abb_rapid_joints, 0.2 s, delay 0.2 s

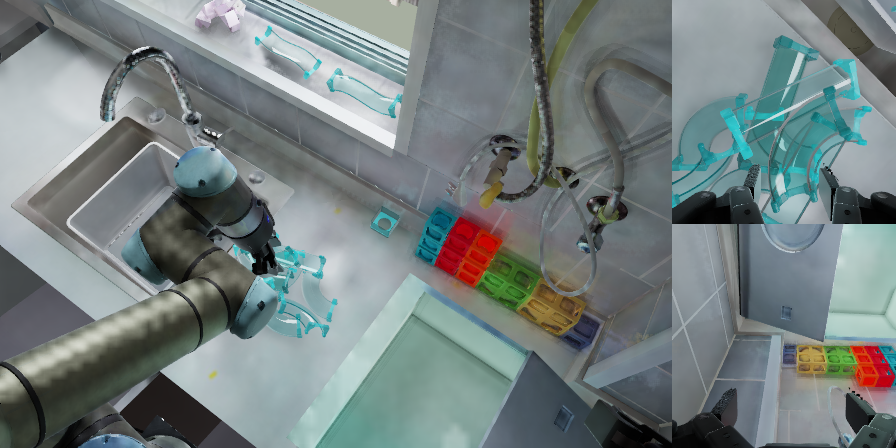R joints 44 -126 109 -96 -71 -42, 377 -285 628, 48 -3 -87, 1 100 -3, 88. L joints 85 -93 133 -140 -99 45, 426 269 300, 16 -16 -97, 76 65 2, 50. Camera 166 -47 1156, 39 27 -88, 56 -83 0
T_ROB_R: MoveAbsJ [43.9,-126.3,109.5,-96.5,-71.3,-41.7], vmax, fine, tool0;
T_ROB_R: g_MoveTo 87.6;
T_ROB_L: MoveAbsJ [85.5,-93.3,132.8,-139.7,-98.9,45.0], vmax, fine, tool0;
T_ROB_L: g_MoveTo 50.2;

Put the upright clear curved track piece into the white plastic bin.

T_ROB_L: MoveAbsJ [85.3,-92.5,133.1,-140.8,-98.9,44.9], vmax, fine, tool0;
T_ROB_L: g_MoveTo 50.4;
